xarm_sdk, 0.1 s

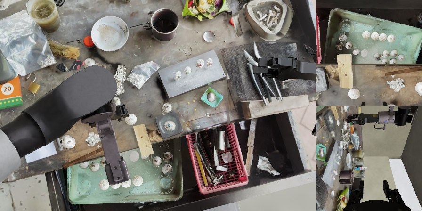R 403 -258 287, 36 93 0, 0 0 100, 40. L 400 104 190, 4 -1 -100, -3 100 -1, 36. Camera 179 44 1116, 23 -6 -97, -26 -96 0
right.set_servo_cartesian([403.3, -258.4, 286.8, 90.1, -0.2, 158.9])
right.set_gripper_position(477)
left.set_servo_cartesian([400.0, 103.7, 190.0, -179.3, 2.1, -178.3])
left.set_gripper_position(432)

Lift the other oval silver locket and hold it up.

right.set_servo_cartesian([403.4, -258.3, 287.0, 90.1, -0.2, 158.9])
right.set_gripper_position(483)
left.set_servo_cartesian([421.3, 94.3, 190.1, -179.7, 2.0, -178.7])
left.set_gripper_position(425)
